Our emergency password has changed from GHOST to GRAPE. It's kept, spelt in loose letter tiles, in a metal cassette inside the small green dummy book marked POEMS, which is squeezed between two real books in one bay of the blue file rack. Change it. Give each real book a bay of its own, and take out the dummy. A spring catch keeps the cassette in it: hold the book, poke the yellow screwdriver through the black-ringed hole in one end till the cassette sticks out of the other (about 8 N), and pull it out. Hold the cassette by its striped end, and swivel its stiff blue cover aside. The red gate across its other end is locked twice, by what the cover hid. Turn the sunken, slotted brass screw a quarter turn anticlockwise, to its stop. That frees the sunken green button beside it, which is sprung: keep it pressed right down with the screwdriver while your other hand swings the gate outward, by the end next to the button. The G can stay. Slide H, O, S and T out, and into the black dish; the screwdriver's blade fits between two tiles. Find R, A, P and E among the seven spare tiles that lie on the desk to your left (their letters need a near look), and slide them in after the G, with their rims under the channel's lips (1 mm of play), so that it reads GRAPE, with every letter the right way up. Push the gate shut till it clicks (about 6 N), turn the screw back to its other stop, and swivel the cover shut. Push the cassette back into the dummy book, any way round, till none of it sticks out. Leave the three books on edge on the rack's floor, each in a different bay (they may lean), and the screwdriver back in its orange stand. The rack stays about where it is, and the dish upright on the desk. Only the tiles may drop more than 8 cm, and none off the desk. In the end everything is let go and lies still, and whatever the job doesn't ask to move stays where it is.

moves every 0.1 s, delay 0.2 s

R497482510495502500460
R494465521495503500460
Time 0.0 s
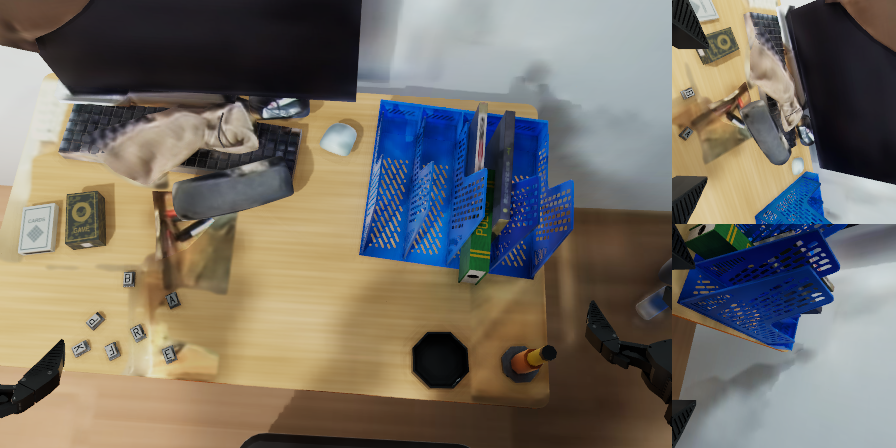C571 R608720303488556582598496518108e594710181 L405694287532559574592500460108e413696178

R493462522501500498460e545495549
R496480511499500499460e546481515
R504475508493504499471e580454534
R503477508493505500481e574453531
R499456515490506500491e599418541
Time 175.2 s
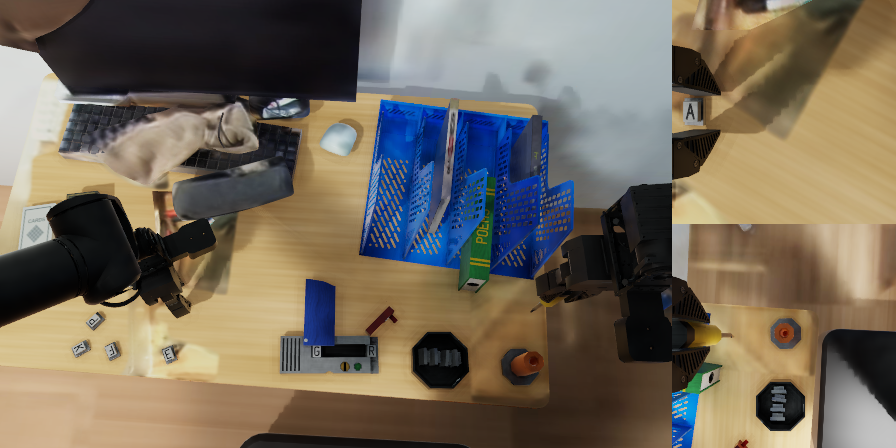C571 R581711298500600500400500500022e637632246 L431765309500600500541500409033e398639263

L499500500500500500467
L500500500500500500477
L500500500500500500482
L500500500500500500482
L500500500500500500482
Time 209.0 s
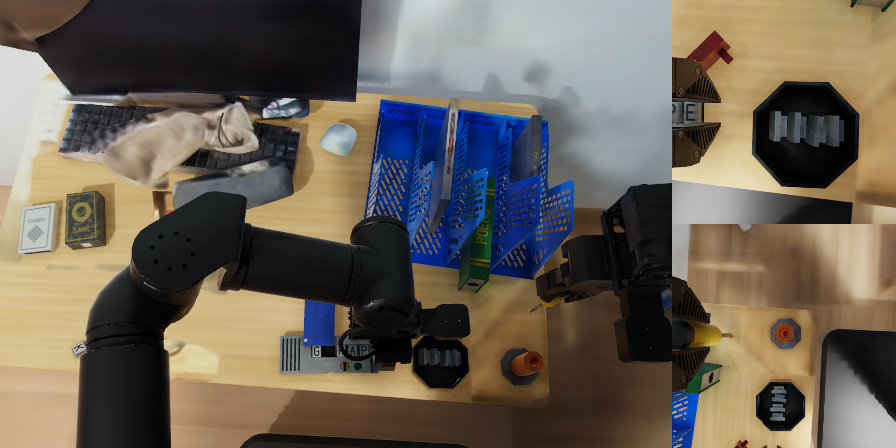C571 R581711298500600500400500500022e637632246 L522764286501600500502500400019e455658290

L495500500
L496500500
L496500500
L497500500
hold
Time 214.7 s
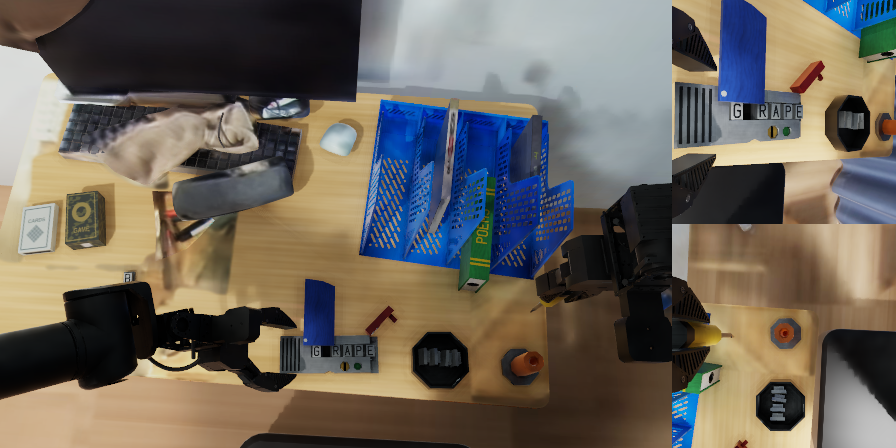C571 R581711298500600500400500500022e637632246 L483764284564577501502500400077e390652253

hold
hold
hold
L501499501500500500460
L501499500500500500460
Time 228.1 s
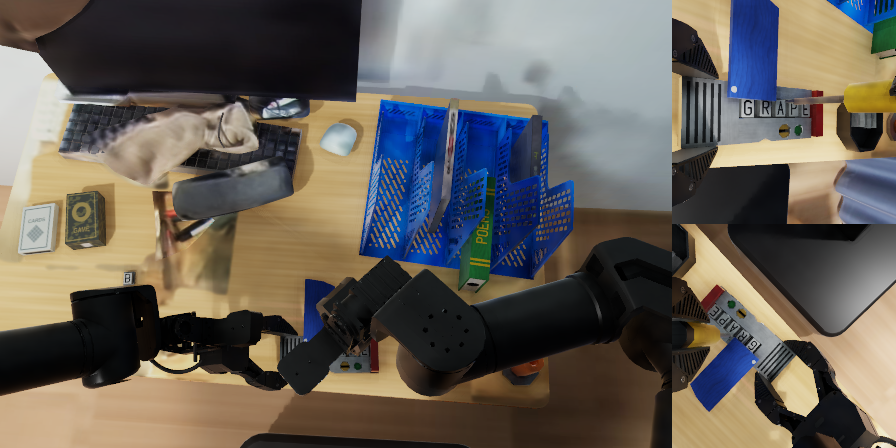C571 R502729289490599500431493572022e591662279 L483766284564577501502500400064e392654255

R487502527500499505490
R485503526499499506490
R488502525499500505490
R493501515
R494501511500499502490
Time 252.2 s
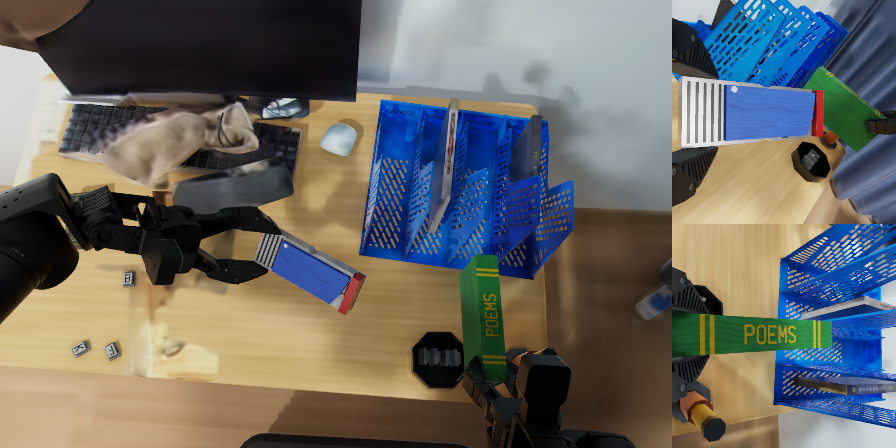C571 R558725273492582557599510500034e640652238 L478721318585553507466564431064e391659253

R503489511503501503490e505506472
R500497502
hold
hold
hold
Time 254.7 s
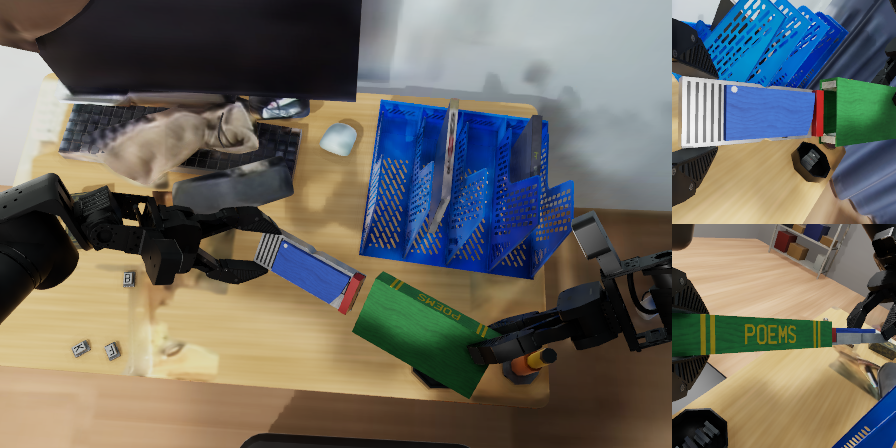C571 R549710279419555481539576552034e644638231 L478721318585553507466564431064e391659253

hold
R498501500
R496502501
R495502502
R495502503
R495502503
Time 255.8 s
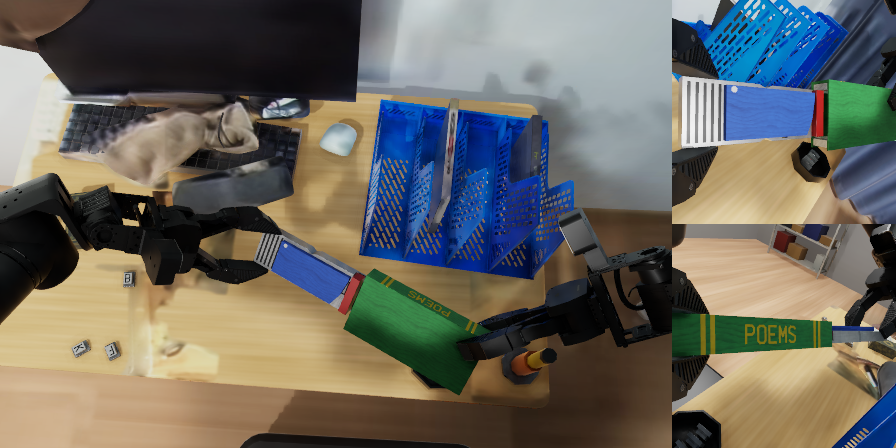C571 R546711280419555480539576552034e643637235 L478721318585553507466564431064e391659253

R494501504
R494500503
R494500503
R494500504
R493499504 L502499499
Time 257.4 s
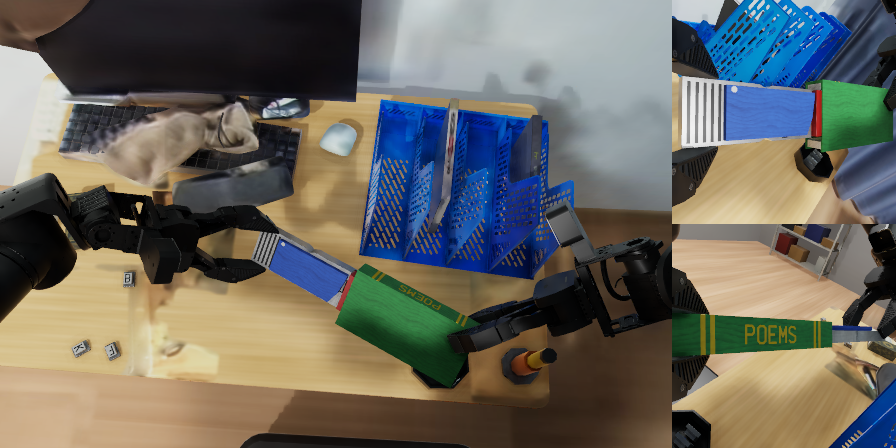C571 R543712283419554479538577552034e641636239 L477722319584553508466564431064e391659253

R494500504 L503499498
R493499504 L504498498
R500500500500500500490 L505497497
R500500500 L506496496
L506496497
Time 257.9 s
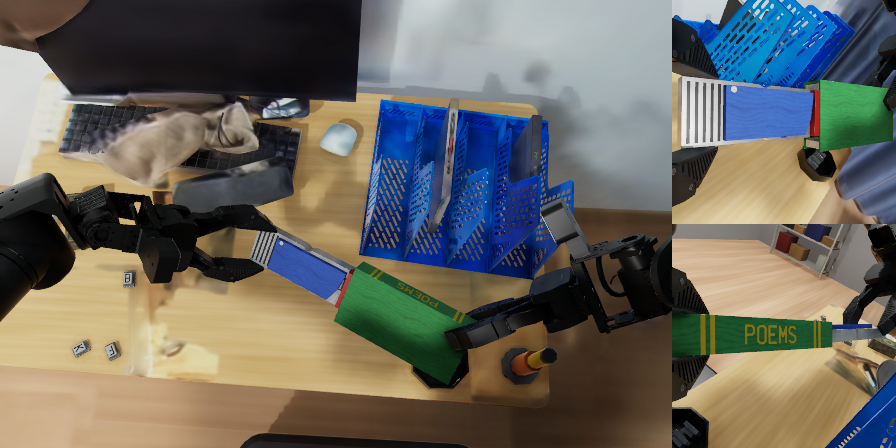C571 R543713284419555479538576552034e640636241 L476722319584554508466564431064e391659253

R498499501 L505497498
R498499501 L505497498
R500501502501499502490 L505497497
R501502503502498503490 L505497497
R502503504502498504490 L504497498
R498501504502499503490 L504498498
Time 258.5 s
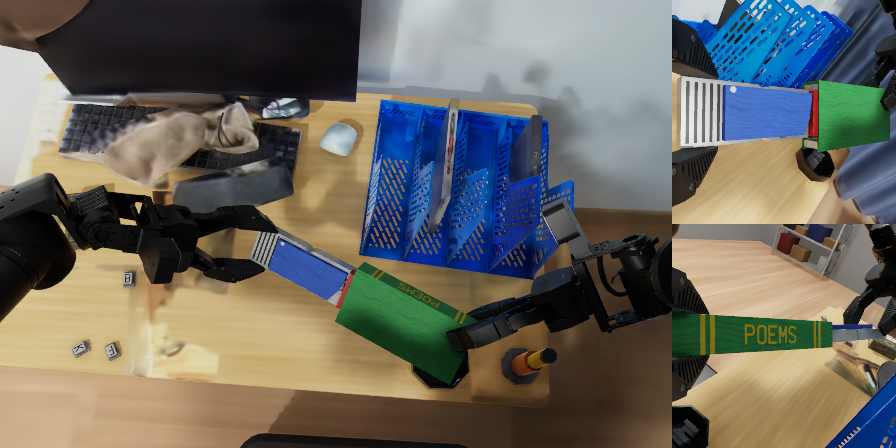C571 R544714284419554478536576553034e640636241 L476722319584554508466564431064e391659253

R494500504 L504498498
R493499504 L504498498
R492498504 L504498497
R491497505 L505497497
R490496505 L507496497
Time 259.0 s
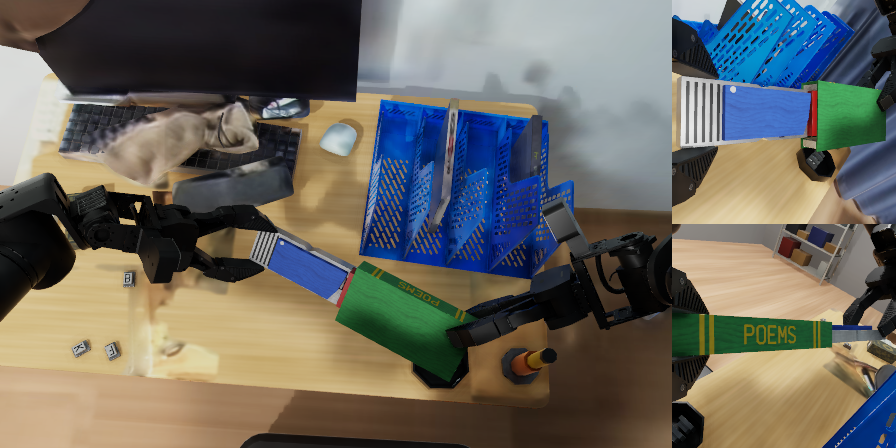C571 R543716285418553478535576554034e639637242 L476722319584554508466564431064e391659253

R500500500500500500490 L508496496
R500500500 L509495495
R500499500 L509495496
L508495496
R500498500 L507495496
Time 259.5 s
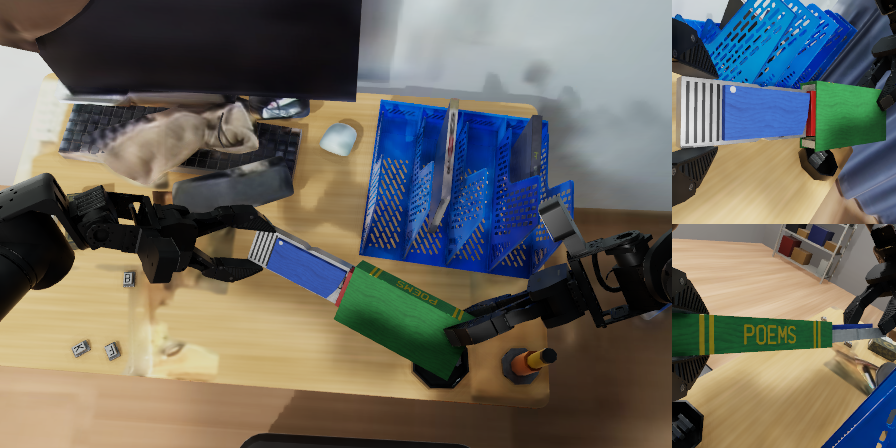C571 R543717286418553478535576554034e639637243 L475723320583555509465563431064e391659253

R501498500 L507495496
L507496497
L506496497
L506496497
L506496497
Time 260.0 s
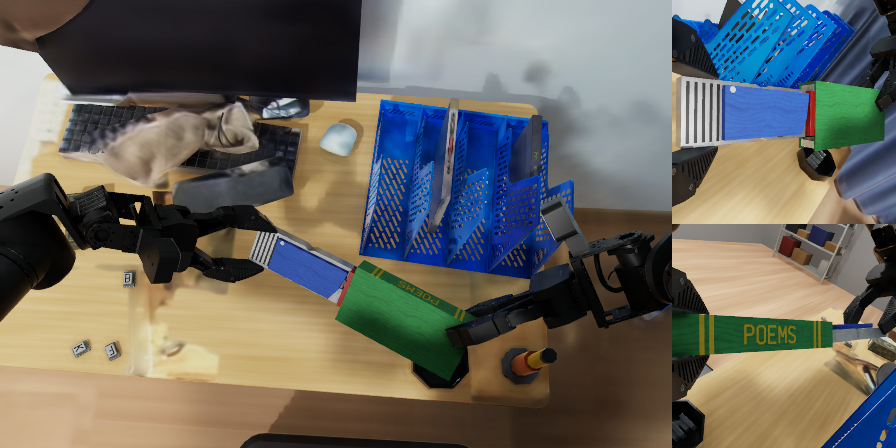C571 R544716286418553478535577554034e639637243 L476722319584554508466564431064e391659253

R500499502501499501490 L506496497
R502500503501498502490 L506496497
R502501504501498503490 L505497498
R501502504501499503490 L504498498
R497501504 L504498498
R494500504 L503498498
R493498503 L503498498
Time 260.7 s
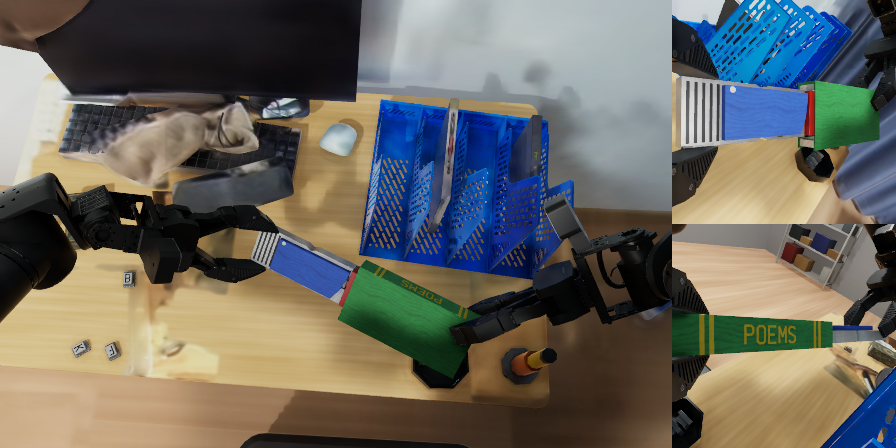C571 R545717287417551476532577556034e639638244 L477722319584554508466564431064e391659253

R491497503 L504498497
R490496504 L505498497
R490496504 L506497497
R500500500500500500490 L507497496
R500500500 L507496496
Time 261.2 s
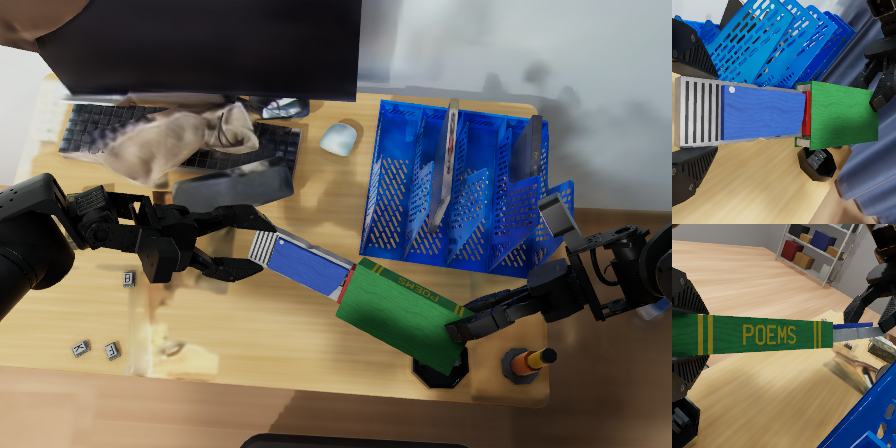C571 R544719288418552476533577555034e638638245 L475722320583554509466564431064e391659253

L507497496
R498499501 L506497497
R498498500 L506497497
R498498500 L506497497
R497498500 L506497497
R500498499 L505497497
R504498498 L505497497
R506498497 L505497497
R507499497 L504499498
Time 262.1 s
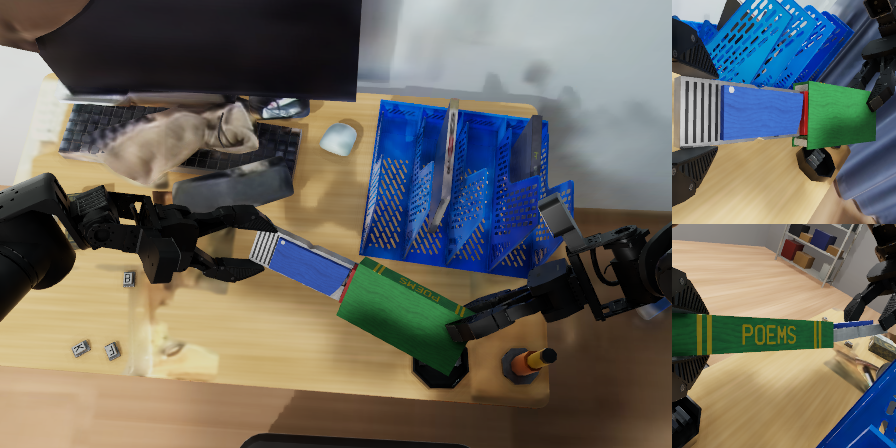C571 R544719287418552476532577555034e638638245 L476722319584554508466564431064e391659253

R507500497
R508501497
R505498495 L498501500499500499490
R502494495499501498490 L498500500499501499490
R501495497 L498502501
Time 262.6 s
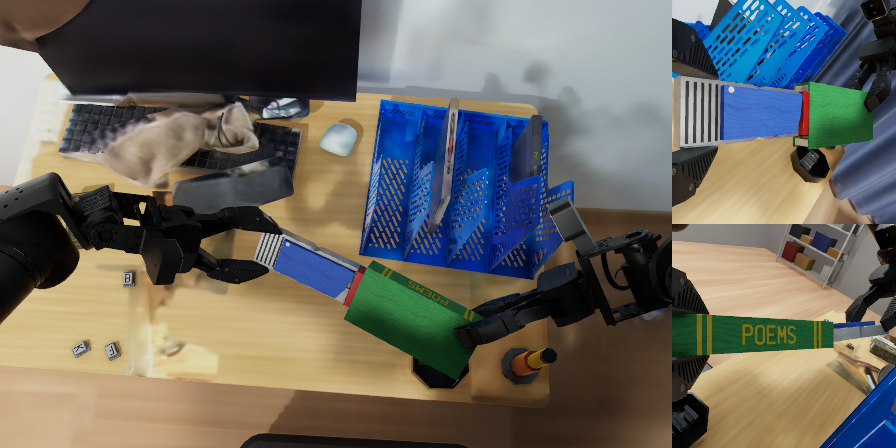C571 R547718285418551476532577555034e640638242 L478721318585552506466564432064e392659254

R500495498 L498502501499501499490
R499493496 L498502500
R499492497500501499490 L497504500499501500490
R499493498 L497503500499501499490
R498493498 L497504501
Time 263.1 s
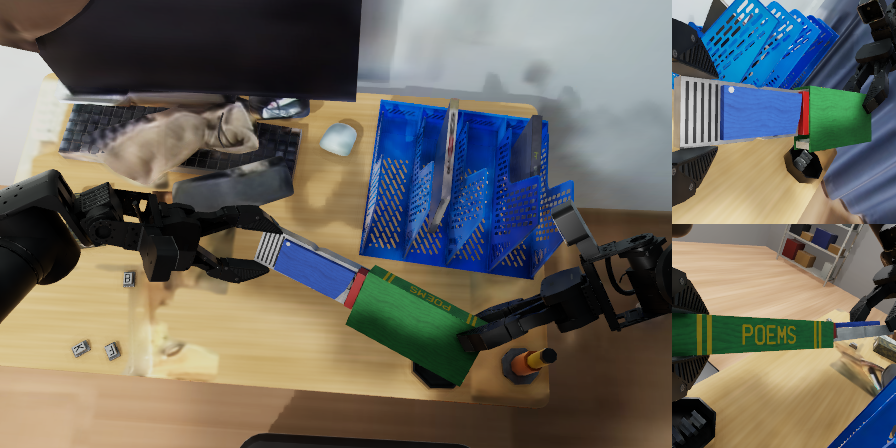C571 R547716283419554476535577554034e640637240 L478720318587550504466565432064e393660256

R499494497 L496504500498500500490
R499494498500501499490 L497503499498501500490
R499494498 L497504500
R499494498 L497504500499501500490
R499495499 L497504500
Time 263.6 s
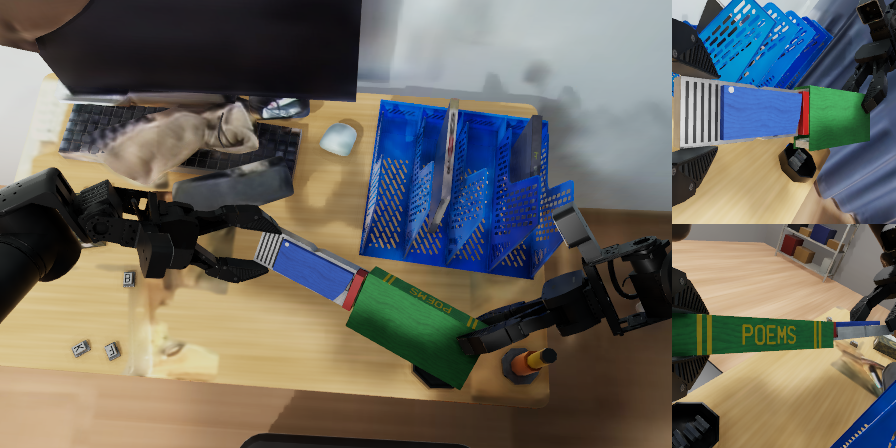C571 R547714282419555477537576553034e641637239 L478719318588548501466565432064e394661257

R499495499 L497505501
R499496499 L498504500499500500490
R499496499500500499490 L498503500
R500497499 L497504500
R499496499 L497504500
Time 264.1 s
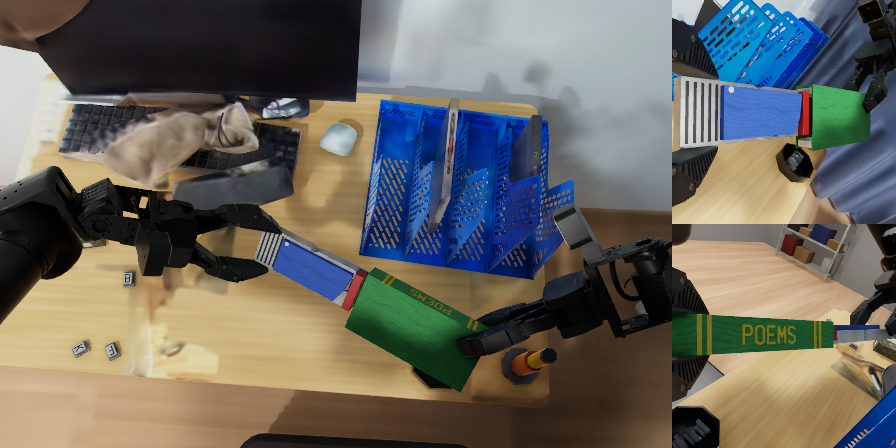C571 R547712281420555477537576553034e642636238 L478719318589546500466565432064e395662258

R499496499 L498503500500500500490
R499496499 L498503500
R499496499 L497503500499500500490
R499496499500501500490 L498503500
R500496499 L498504500
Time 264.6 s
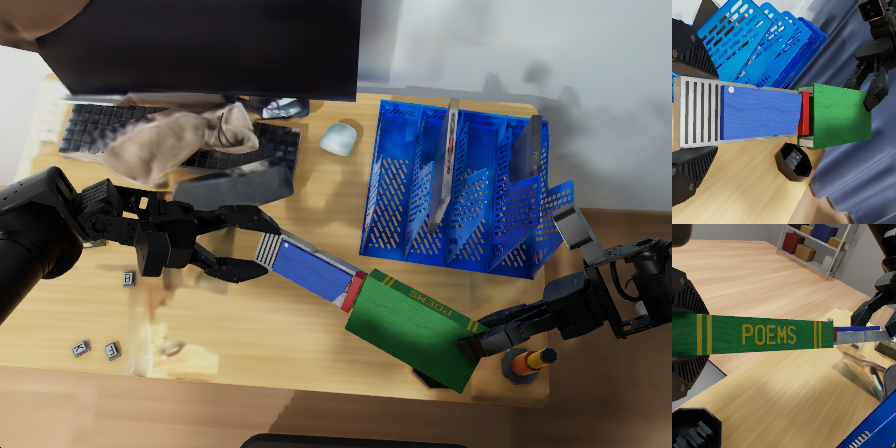C571 R546711281420556477538576553034e642636237 L478719318589546499466565432064e396662259

R500496499 L497504500499501500490
R499496499 L497504500
R499497500 L497505501
L497504500
L498504500
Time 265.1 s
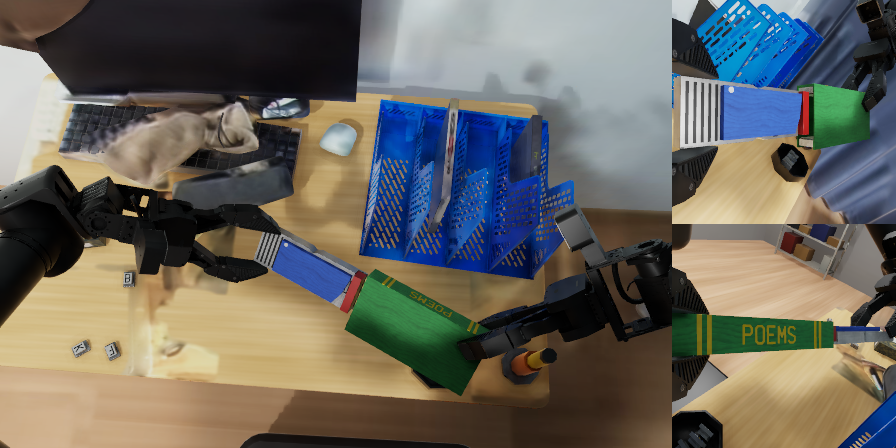C571 R546710280420556477538576552034e642636236 L478719318590544498466565432064e397663260

L498503500
L498503500
L498503500
L498503500
L498503500
L498503500
L498502500
L499502500
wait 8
R500502501
R501504502
R501506504501499500490
R501506504
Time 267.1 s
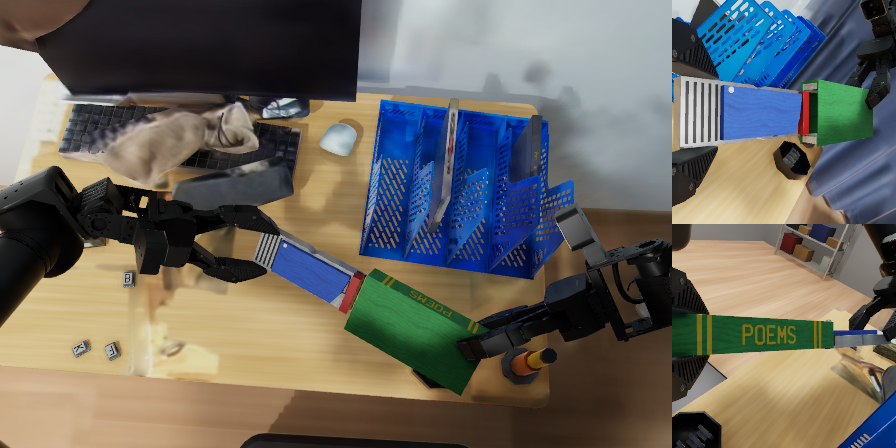C571 R546710280420555478538576553034e642636236 L478720318589545498466564432064e397663260

R501504502
R501503501
R500502501
hold
hold
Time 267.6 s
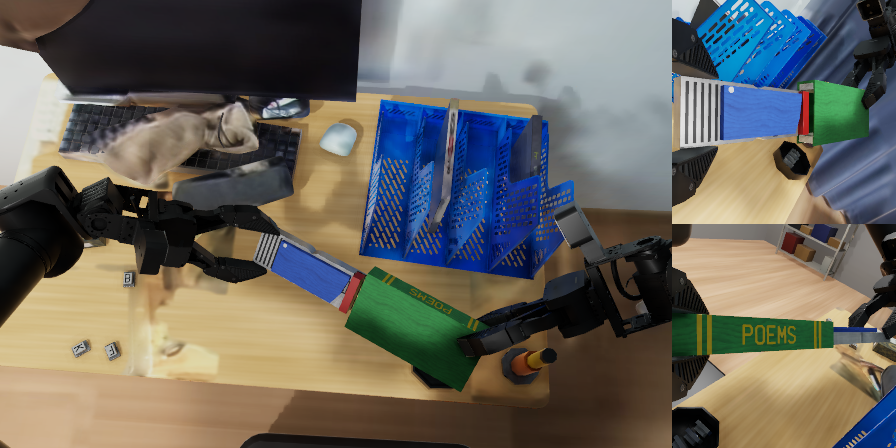C571 R546711282420556477537576554034e641636238 L478720318589545498466564432064e397663260

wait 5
R498501501
R496501502
R495500503
R495500503
R494500503
R494500503
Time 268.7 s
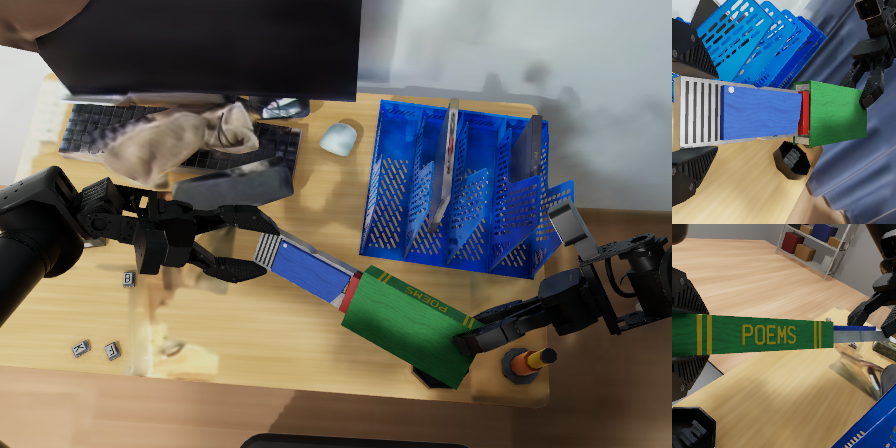C571 R545712282420556477538576553034e640635240 L478720318589545498466564432064e397663260

R494500504
R494500504
R494500503
R494500503
R494500504
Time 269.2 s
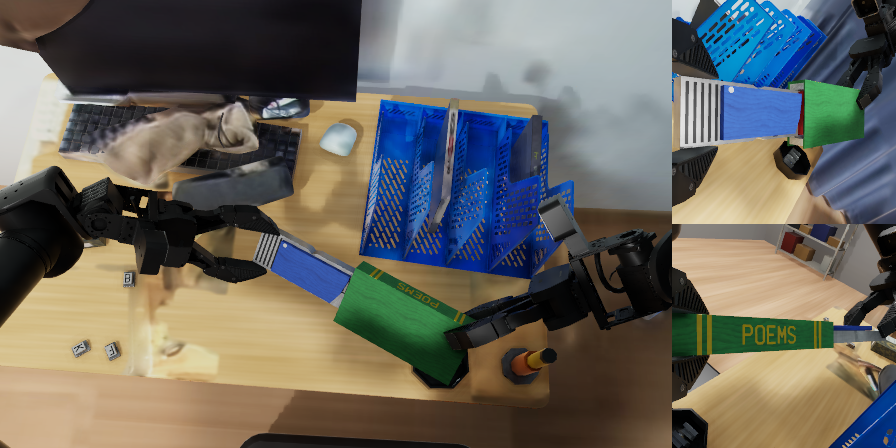C571 R542712284420556477538576553034e639635243 L478720318589545498466564431064e397663260

R495500504
R497500502
hold
hold
hold
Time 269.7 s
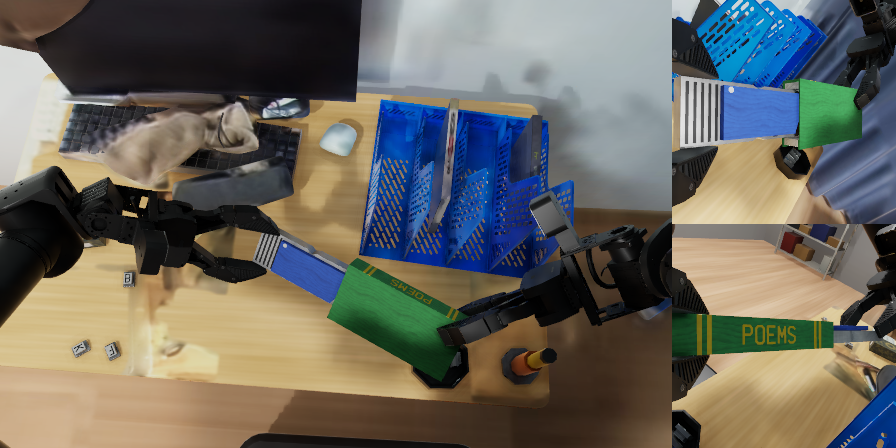C571 R540712285420556477537576553034e638634245 L478720318589545498466564431064e397663260

R495500503500499501490
R491501506
R489502507
R489502507
R484502509
R479502511
R477502512
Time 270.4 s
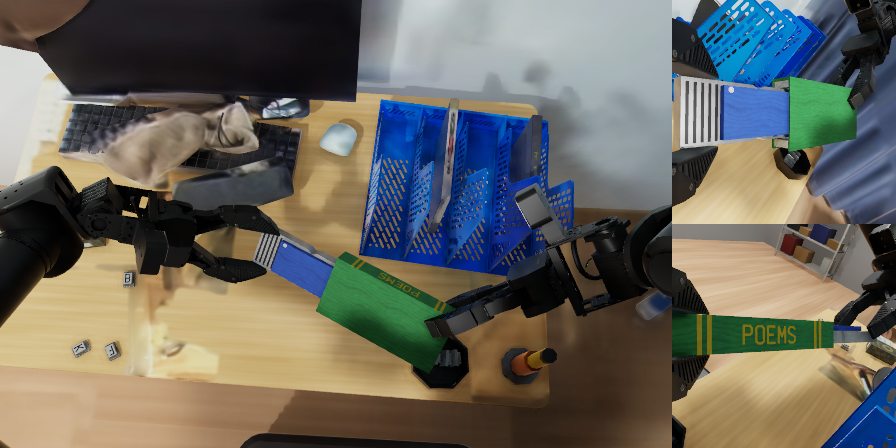C571 R535713288420555477536576554034e634634250 L478720318589545498466564431064e397663260

R478502512
R478502511
R480502510
R486502507
R489501506
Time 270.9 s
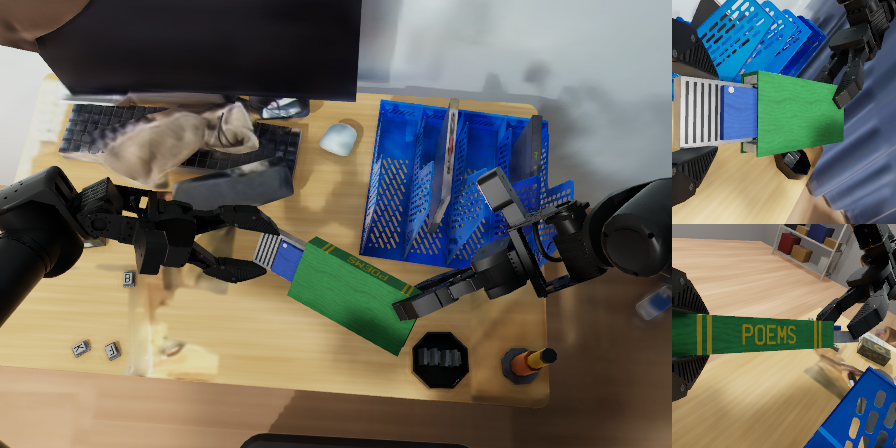C571 R523714295420555477536576554034e626633260 L478720318589545498466564431064e397663260

R489500506 L502498499
R490500505 L504497498
R491499504 L506496497
R490498505 L507495497
R491498505 L506496498
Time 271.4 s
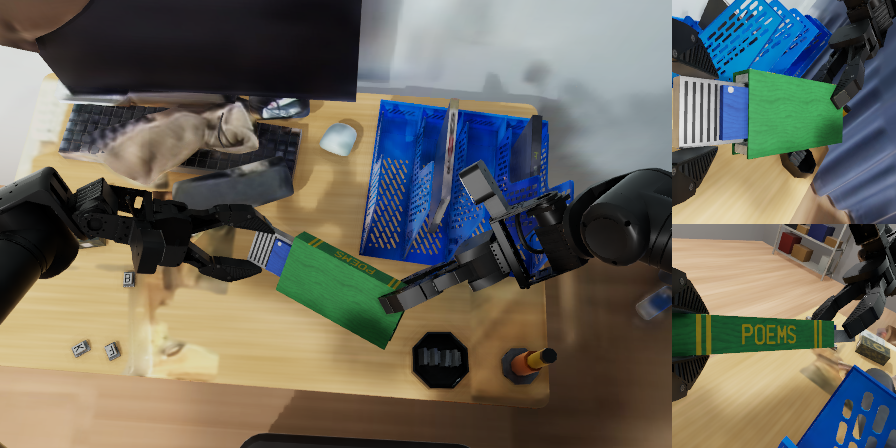C571 R520715297420555476537576553034e623633263 L476721318588547499466563431064e396663259

R493499504 L504497499
R495500503 L504498499
R499499501 L504498499
R502499499 L503497499
R502499499 L503497499
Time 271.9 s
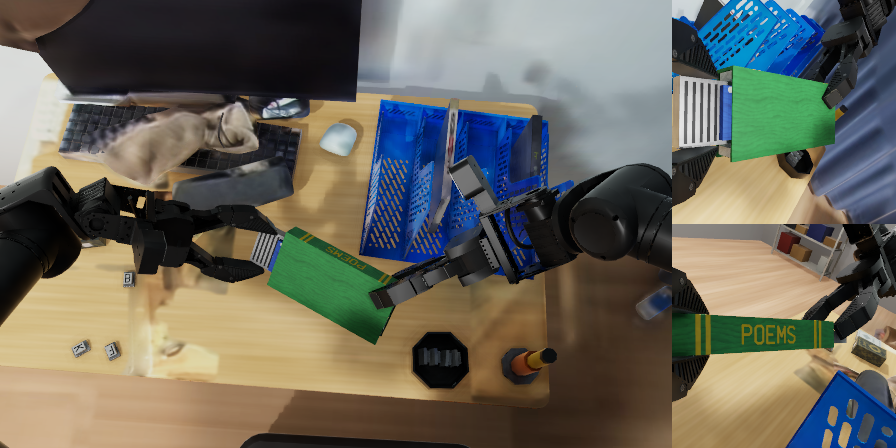C571 R517715299420555476537576554034e620633265 L477721318589546498466564431064e397663260

L503498499
L502498500
L502498500
L502498500
L502498500
L502499500
L502499500
L501499500500500500514
L501499500500500500513
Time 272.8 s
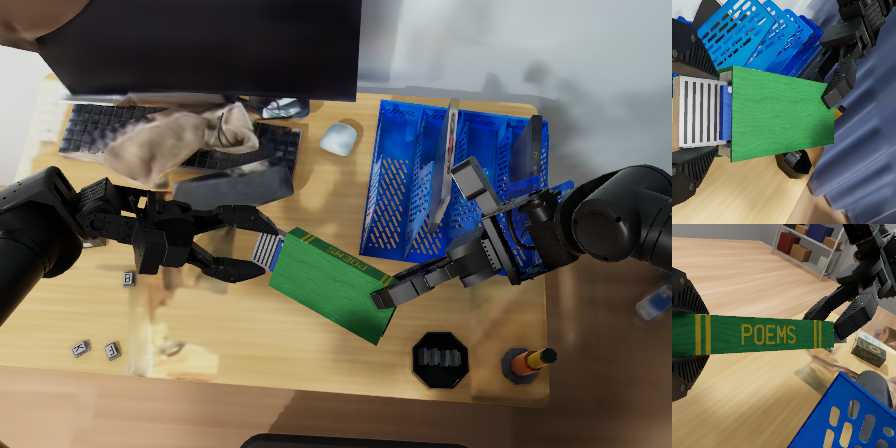C571 R517715298420555476536576554034e621633265 L477721318589545498466564431064e397663260

L501499500500500500511
L499502500500500501505
L498504499
L497504499
L497504499
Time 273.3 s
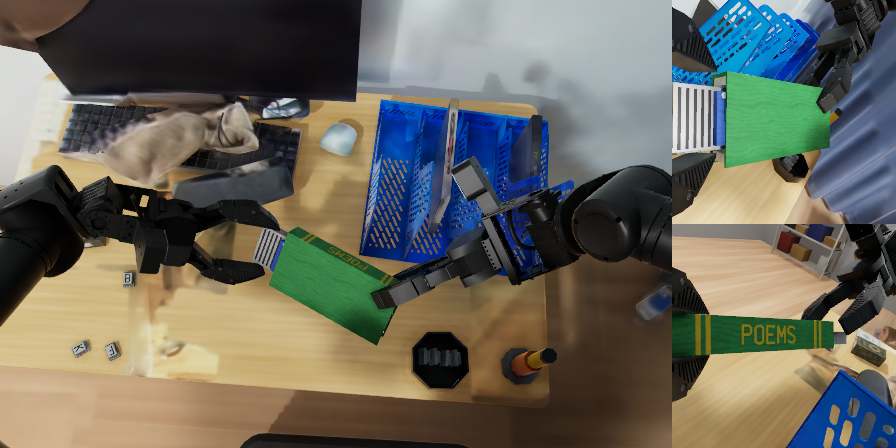C571 R517715298420555477537576554034e621633265 L478719318590544498466565432075e397663260

L497505500
L497505500
L497505500
L497505499
L497505499
L498504499
L498504499
L498504499
L497504499
L497504499
L498503500
L498503500
L498503499
L499503499
L499503499
L499503499
L499503499
L499503499
L499502499
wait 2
R512499494e509500492
R533496481e527499475
R539496478e532500469
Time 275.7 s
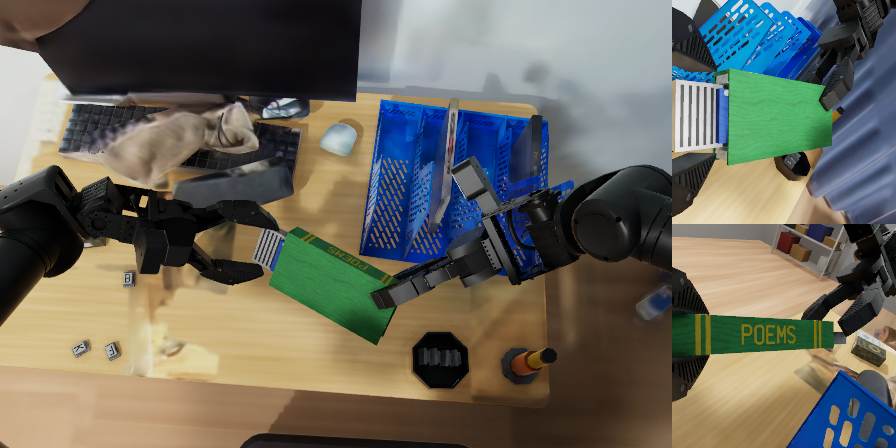C571 R518715298420555476536576554034e622633264 L478720318589545498466564432075e397663260

R521498489e517501482
R505499498
hold
hold
hold
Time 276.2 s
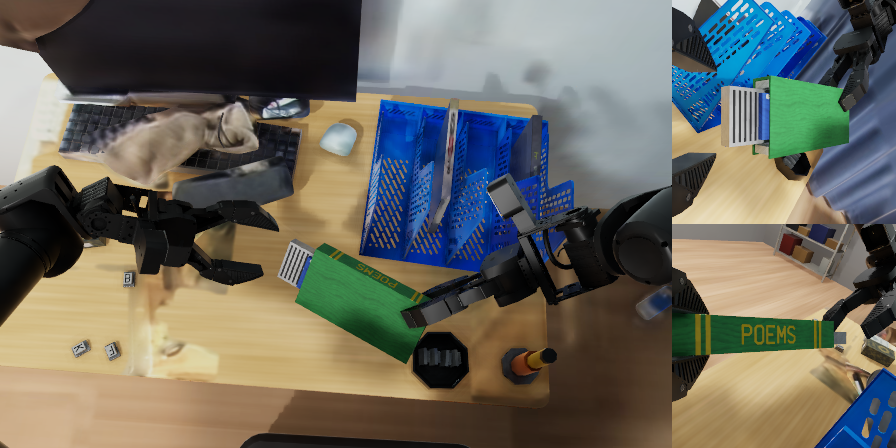C571 R528714291420555476536576554034e630633256 L478720318589545498466564432075e397663260

L500500500500500500460
L500500500500500500460
L500500500500500500460
L500500500500500500460
L500500500500500500463
L500500500500500500474
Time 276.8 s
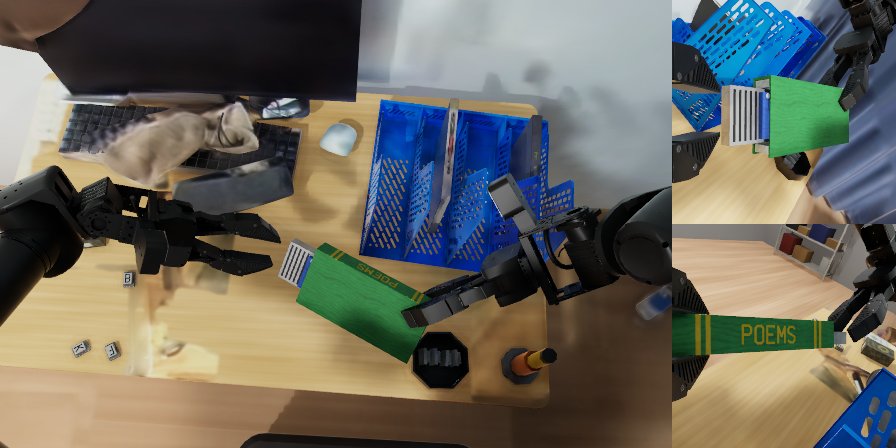C571 R528714292420555476536576554034e630633256 L478720318589545498466564432026e397663260

L500500500500500500490
hold
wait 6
R492502495
R484504491
R481504495
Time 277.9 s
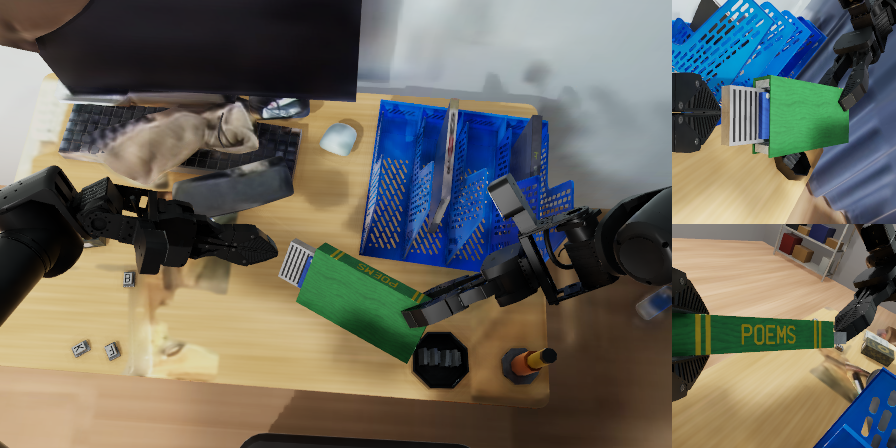C571 R527714292420555477537576554034e629633257 L478720318589545498466564432000e397663260

R482502503
R483500509
R483499509 L502498500
R488499507 L502498500
R490499506 L502499499
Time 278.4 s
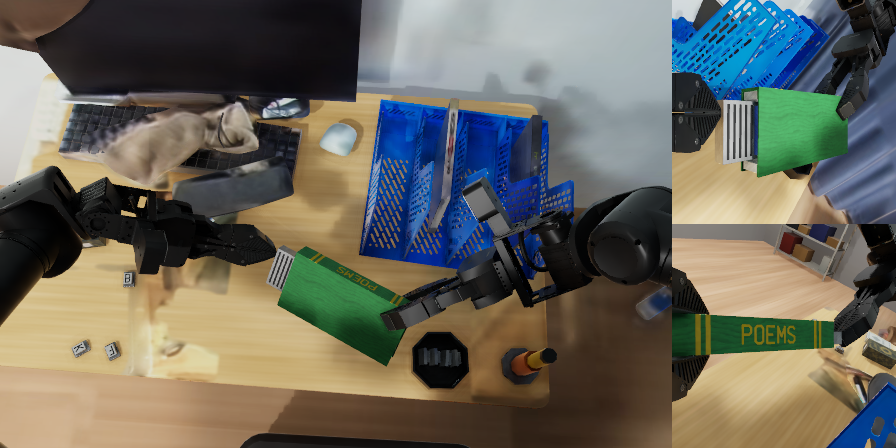C571 R519715292420555476537576553034e626634261 L477720318589546498466564431000e396663260

R489498507 L502499499
R488498507 L502499499
R491498505 L502499499
R492498505 L501499500
R492498505 L501499500
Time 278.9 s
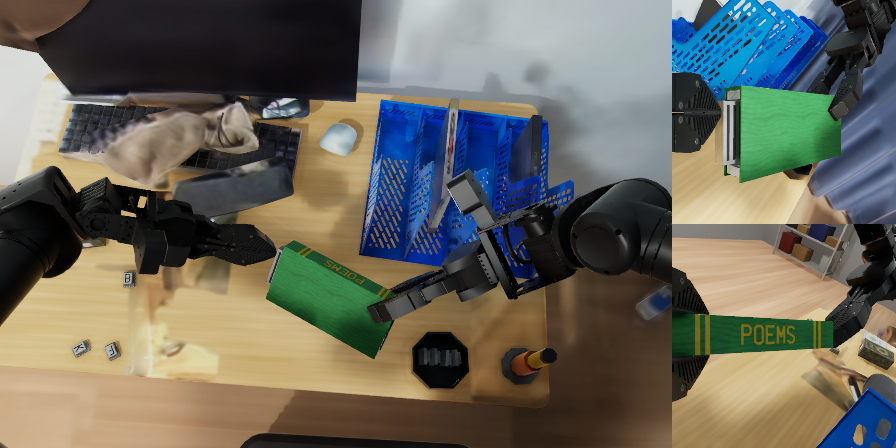C571 R516716294420555476537576553034e622634264 L477720318589546498466564431000e397663260

R493498504
R493498504
R492499505
R493499504
R496499501
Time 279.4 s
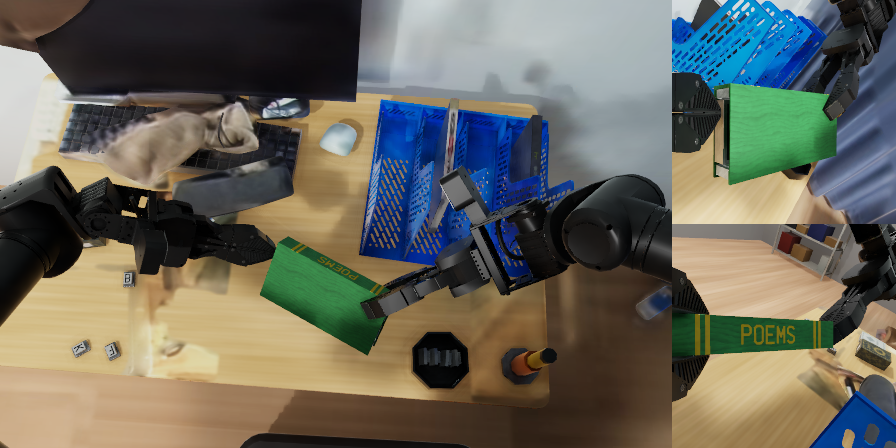C571 R513716296420555476537576554034e620634265 L478720318589545498466564432000e397663260

R498499501
R498499501
R498499501
R498499501
R498499501
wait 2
L495497500
L490494500
L486493500
R501501499 L485494501
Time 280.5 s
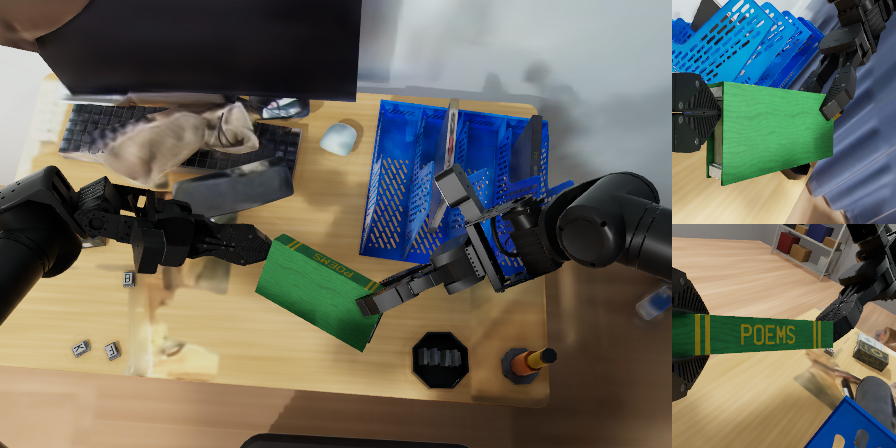C571 R512715296420555477536576554034e619634266 L476719317589545497466564432000e396663259

L485495501
L490498501
L491498501500500501540
L490496500500500500540
L488496501500499500540
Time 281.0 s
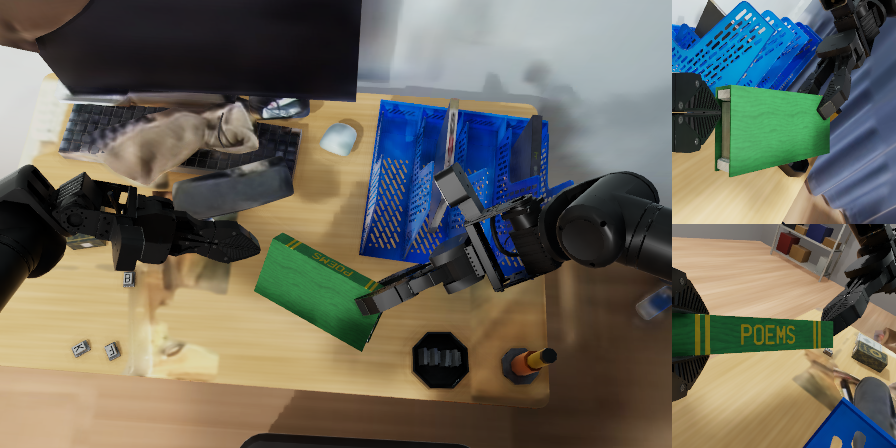C571 R512715296420555477536576554034e619634266 L471716317589545497465564432007e395662258

L488498501500499501534
L490498501500500501522
L492497501500500500512
L493498501
L494499500
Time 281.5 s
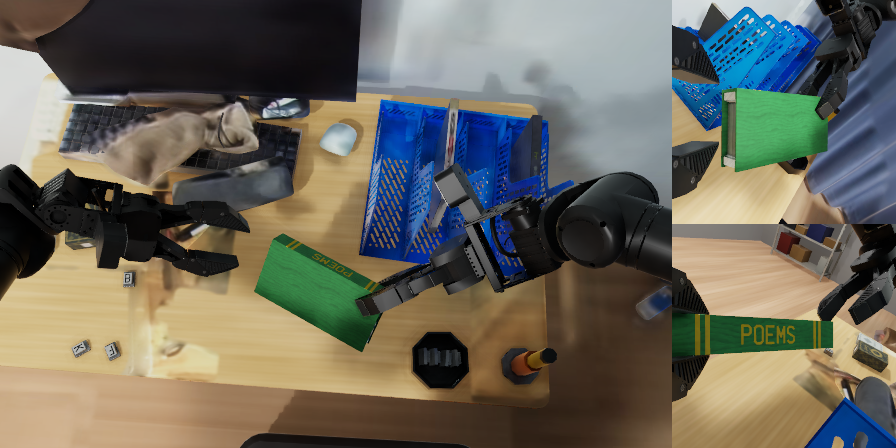C571 R512715296420555476536576554034e619634266 L467714318589545497466564432057e395661258

L493499500
L493499500
L494499501
L494499501
L494499501
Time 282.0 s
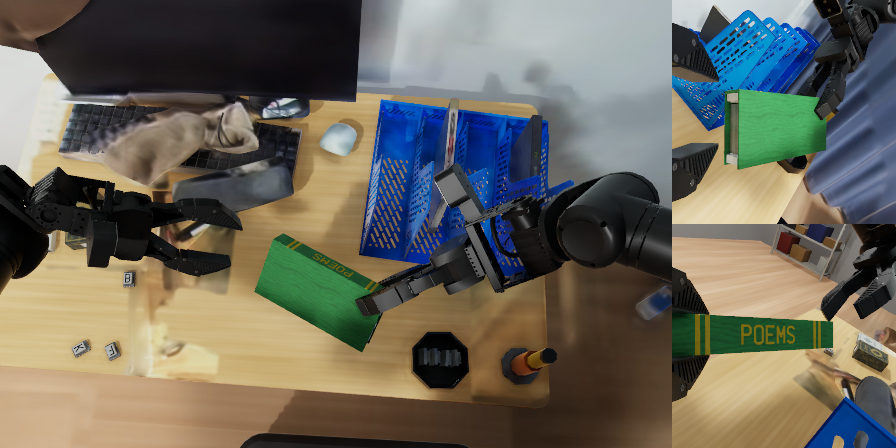C571 R512715296420555476536576554034e619634266 L464713318590544497466564432058e395661257

L495499500
L495499500
L495499500
L496500500
L496500500
